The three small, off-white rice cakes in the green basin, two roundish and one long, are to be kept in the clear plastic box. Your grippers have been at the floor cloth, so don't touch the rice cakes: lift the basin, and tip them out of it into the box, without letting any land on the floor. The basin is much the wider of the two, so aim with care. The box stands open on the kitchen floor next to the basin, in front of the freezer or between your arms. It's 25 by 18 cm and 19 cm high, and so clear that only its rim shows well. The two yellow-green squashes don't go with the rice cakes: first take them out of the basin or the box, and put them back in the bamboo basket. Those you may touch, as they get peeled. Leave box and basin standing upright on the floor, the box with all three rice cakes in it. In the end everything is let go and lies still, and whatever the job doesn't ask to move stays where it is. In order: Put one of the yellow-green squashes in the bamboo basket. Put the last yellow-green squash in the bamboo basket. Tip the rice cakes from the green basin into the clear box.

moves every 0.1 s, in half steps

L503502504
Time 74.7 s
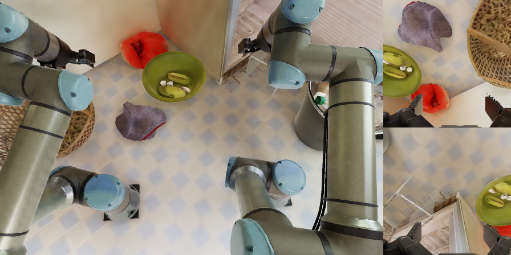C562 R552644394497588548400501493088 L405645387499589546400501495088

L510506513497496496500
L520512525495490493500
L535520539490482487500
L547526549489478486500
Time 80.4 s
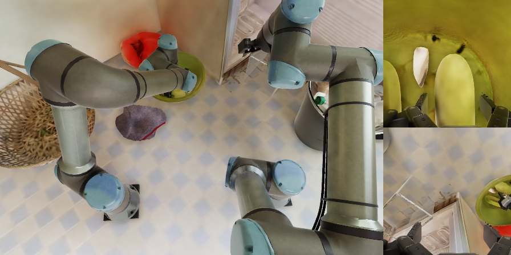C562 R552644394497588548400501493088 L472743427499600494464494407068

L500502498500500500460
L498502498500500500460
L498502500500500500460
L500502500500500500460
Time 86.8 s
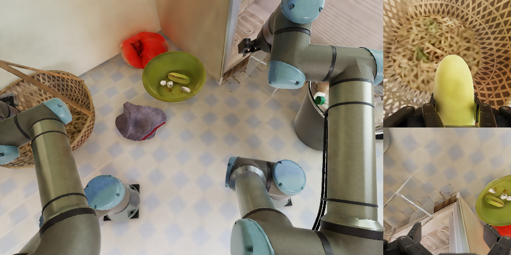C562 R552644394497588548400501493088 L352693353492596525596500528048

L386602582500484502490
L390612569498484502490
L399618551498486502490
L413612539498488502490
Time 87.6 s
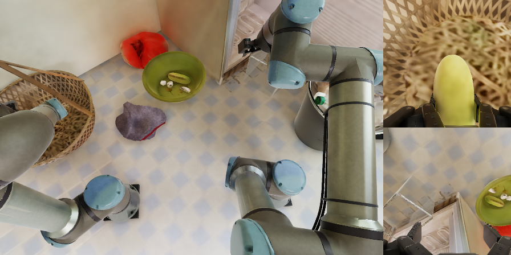C562 R552644394497588548400501493088 L324727367487597523591503541048

L496504501
hold
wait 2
L498504502500498502490
L498508502
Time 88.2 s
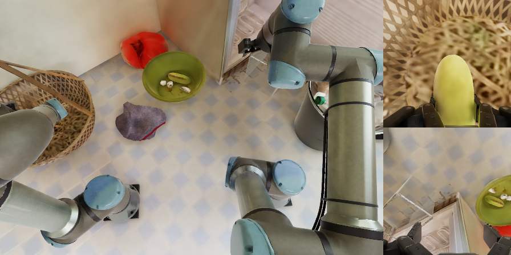C562 R552644394497588548400501493088 L324728368486596523591503542048

L498512502
L498512502
L498508502
L500508500
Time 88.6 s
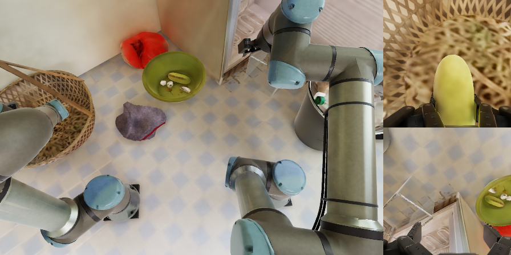C562 R552644394497588548400501493088 L323729368486596523591503542048

L500506502
L500508502
L500508502
L500508500502500500517
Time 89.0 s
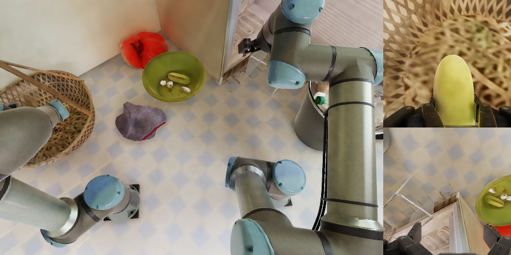C562 R552644394497588548400501493088 L323730368486596523591503542048

L500508500500500500517
L500506500500500500518
L500504500500500500512
hold
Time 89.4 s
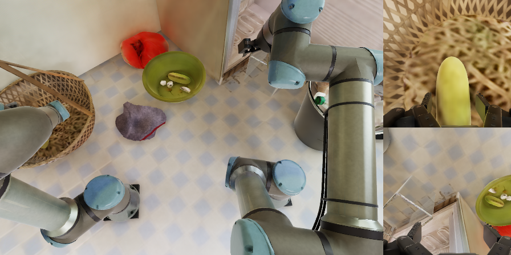C562 R552644394497588548400501493088 L323731369486596524591503542065

hold
L501496496
L503488493
L501486496
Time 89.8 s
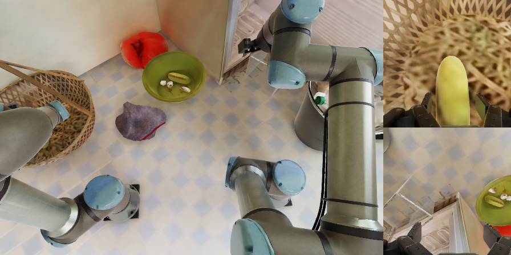C562 R552644394497588548400501493088 L324730368486596523591503542065

L500492498
hold
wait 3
L504492501
L516474499500502500500
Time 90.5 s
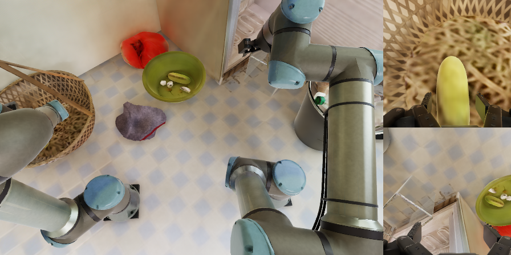C562 R552644394497588548400501493087 L324728368486596524591503542065

L534448494500504498500
L551422488500508498500
L567402479500510498500
L582388468502512498500
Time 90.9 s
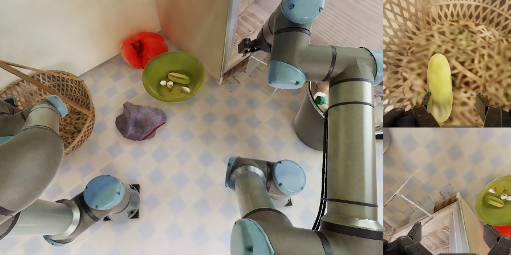C562 R552644394497588548400501493087 L333714365488596524593502537065

L593386452502514498500
L601390437502516498500
L607398423500516498500
L609410413499514496500
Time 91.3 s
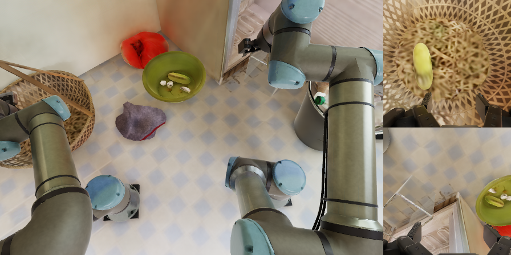C562 R552644394497588548400501493087 L352694353492596525596500529065

L604426408499514496500
L594442407502514498500
L583458413502512498500
L570472423502510498500
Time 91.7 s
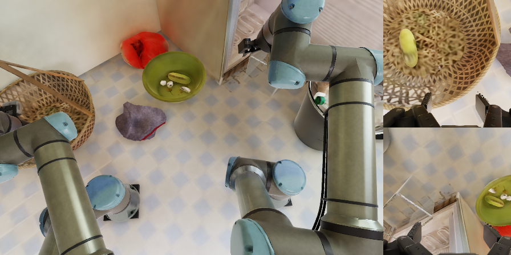C562 R552644394497588548400501493087 L367684338495596526598499522065

L553484441500508498500
L530492463
L513498484
L503500495
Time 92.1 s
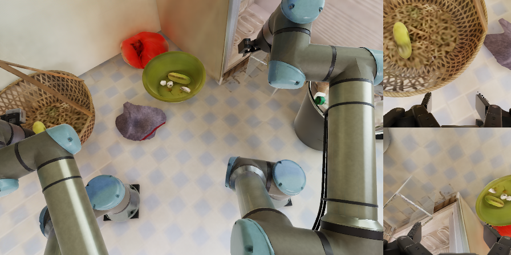C562 R552644394497588548400501493087 L374682330497596527598498518065

hold
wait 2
L499498508500504500500
L501486528498514502500
L502470562497530505500
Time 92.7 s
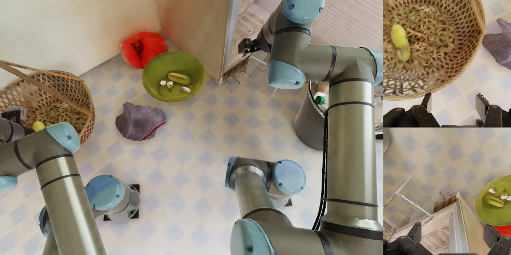C562 R552644394497588548400501493087 L374680333498597526599499513065

L508454598493548507500
L516448633491562508500
L532446667491574510500
L553450696491584510500
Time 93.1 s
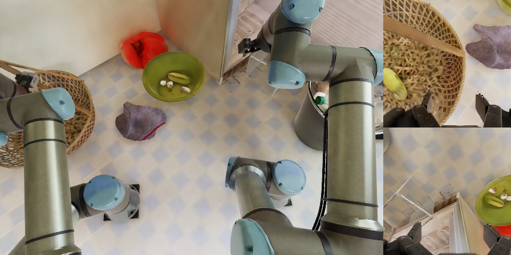C562 R552644394497588548400501493087 L378671358502598521596504473065

L583460717492592511500
L614474733490598512500
L651492739492600511500
L685512733492602511500
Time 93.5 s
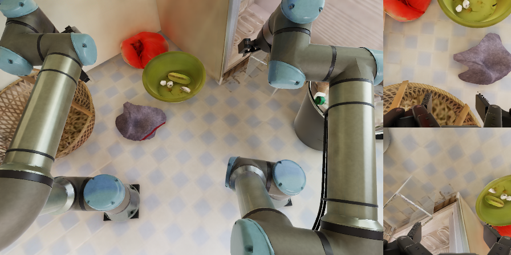C562 R552644394497588548400501493087 L400667400506599513562507422065

L714532718494600511500
L734550690494598511500
L745564660493592509500
L742574624493584509500
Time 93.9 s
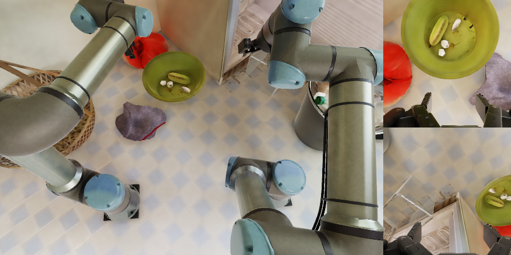C562 R552644394497588548400501493087 L443676434505600505505505400065

L724576593495572509500
L691570562497560507500
L648556538499544504500
L590538519498528502500
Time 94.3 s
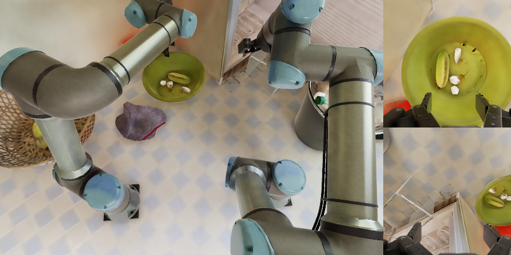C562 R552644394497588548400501493087 L475688444502600502469503405065

L540518510498512502500
L511504504
hold
hold
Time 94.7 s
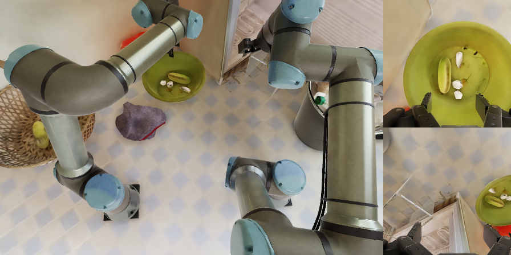C562 R552644394497588548400501493087 L478689445501600501466502406065

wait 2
L505526505
L511592518
L518672525496502503500
L516722524493502505500
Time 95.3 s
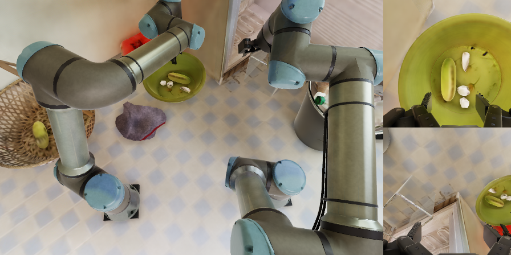C562 R552644394497588548400501493087 L480703448501600501466501406065

L510714511493502505500
L502654502
L500574498
L500520498
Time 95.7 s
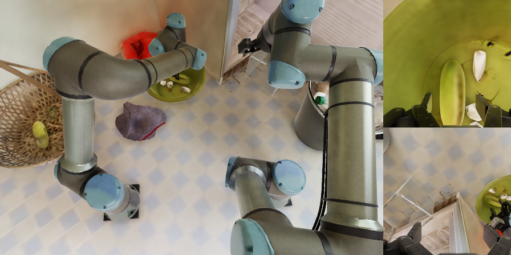C562 R552644394497588548400501493087 L482733450499600498465498406065

hold
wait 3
L500510500498500502495
L498520500498500502495
L498518500
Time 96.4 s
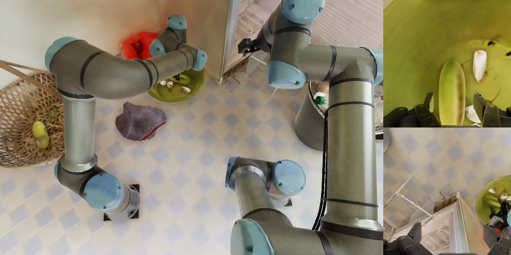C562 R552644394497588548400501493087 L481736449498600497465497406060

L500518500
L500520498
L498522498
L498518498
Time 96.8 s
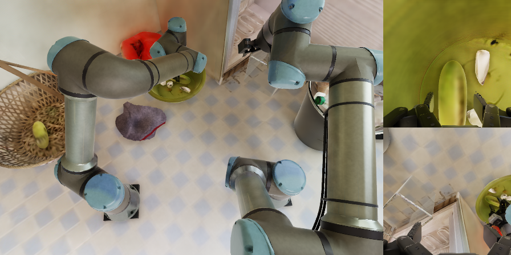C562 R552644394497588548400501493087 L481738449498600497465497406060

L500518500
L500518500
L498518500
L498516498
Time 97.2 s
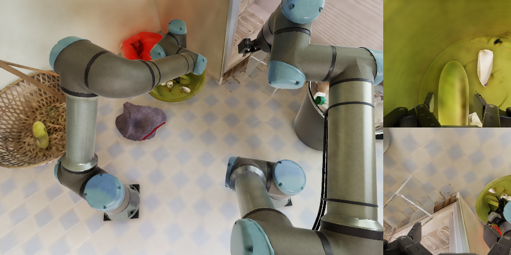C562 R552644394497588548400501493087 L481741449498600497465497406060

L498514498
L500508500
L500508500
L500510500
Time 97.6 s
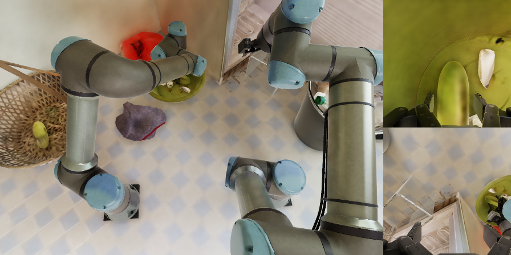C562 R552644394497588548400501493087 L481743449498600497465497406060

L500510500
L498508498
L498506498
L500506500
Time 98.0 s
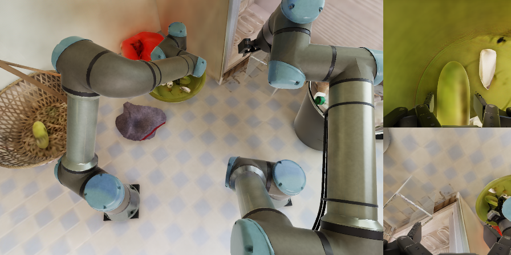C562 R552644394497588548400501493087 L481744449498600497465497406060

L500506500
L500506500500500500460
L500502500500500500460
L500502500500500500460
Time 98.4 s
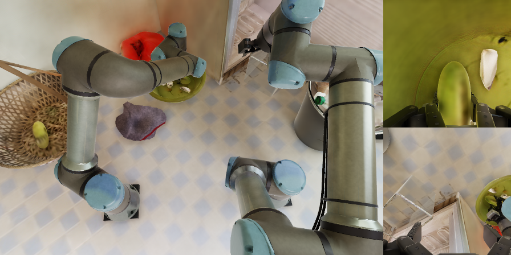C562 R552644394497588548400501493087 L481745449498600497465497406039

L498502500500500500460
L500502500500500500464
L500502500500500500464
L500500500500500500464
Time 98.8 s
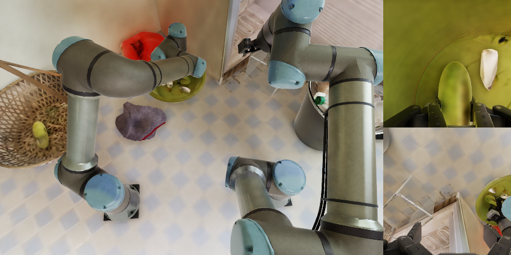C562 R552644394497588548400501493087 L481745449498600497465497406036

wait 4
L500490500
L500480500
L500482500
L501486504
L501494504
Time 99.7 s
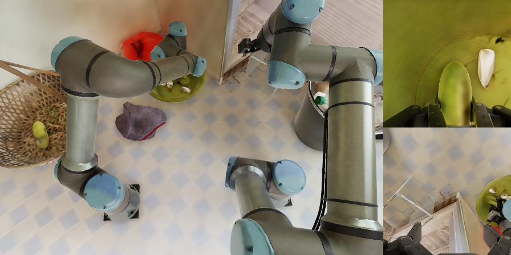C562 R552644394497588548400501493087 L481743449497600497465496406036

L500494502
L500494502
L500494502
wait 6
L507470495499498496490
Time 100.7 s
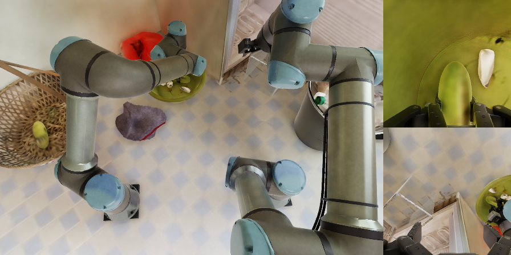C562 R552644394497588548400501493087 L481742449498600497465497406036

L522394476496492488490
L538302447495486481490
L540246420492482475490
L531256408492482475490
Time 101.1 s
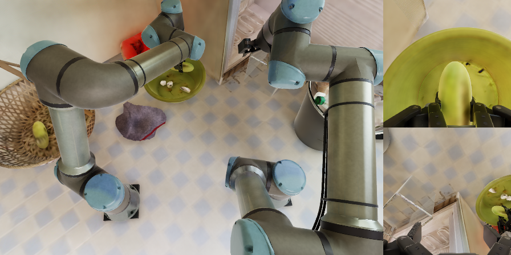C562 R552644394497588548400501493087 L487707439510599494473497404036

L516326426493486483490
L508420460497494492490
L504482489
L504502499
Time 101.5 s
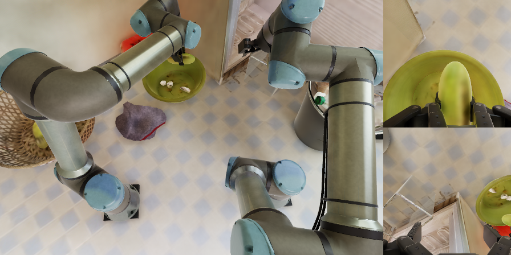C562 R552644394497588548400501493087 L488691432516598493477496403036

L502502500
L502502500
L502504500
L502504500
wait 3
L486496498500496500490
L445480497500482500490
L383458493500464498490
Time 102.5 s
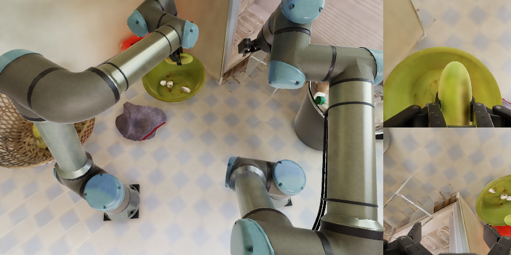C562 R552644394497588548400501493087 L482690432516598493483496401036

L322438481502444498490
L278428458501428496490
L247424428501412496490
L229428395503402493490
